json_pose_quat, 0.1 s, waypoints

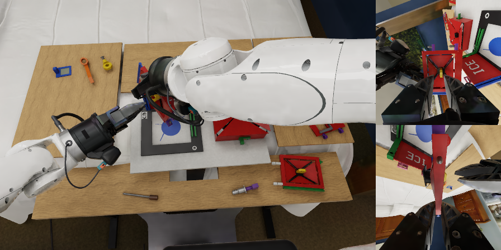R 439 115 297, 56 48 -67, -59 80 8, 10. L 385 141 247, 59 -81 -6, 22 23 -95, 20. Camera 89 34 735, 44 -2 -90, -4 -100 0
{"right": {"position": [0.439, 0.115, 0.297], "rotation": [0.372, -0.271, 0.873, 0.161], "gripper": 0.010}, "left": {"position": [0.385, 0.141, 0.247], "rotation": [0.312, -0.112, 0.719, -0.610], "gripper": 0.020}}

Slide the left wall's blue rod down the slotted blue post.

{"right": {"rotation": [0.376, -0.272, 0.872, 0.156], "gripper": 0.000}, "left": {"position": [0.380, 0.150, 0.246], "rotation": [0.310, -0.119, 0.721, -0.608], "gripper": 0.021}}
